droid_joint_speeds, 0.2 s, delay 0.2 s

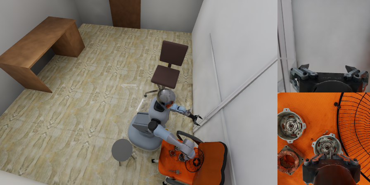R joints -122 -70 38 99 92 -19 -13, 418 -278 27, 0 -5 -100, 93 -37 2, 12. L joints 73 -80 -31 -116 -10 24 5, 544 199 169, 96 -16 -23, -16 -99 1, 103. Camera 20 -667 1760, -21 52 -83, 93 37 0

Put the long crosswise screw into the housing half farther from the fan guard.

[0.29, 0.27, -0.17, 0.18, -0.39, 0.42, -0.15, 0.89, 0.00, 0.00, 0.00, 0.00, 0.00, 0.00, 0.00, 0.00]
